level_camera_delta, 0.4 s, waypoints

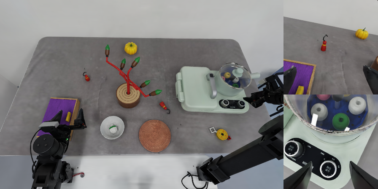R 550 637 331, -26 86 44, 90 5 44, 52. L -285 638 240, 4 19 98, 98 -22 0, 91. Camera 770, 4 89 46, 100 -4 0

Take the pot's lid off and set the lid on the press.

R470441552479564495499 L500500500
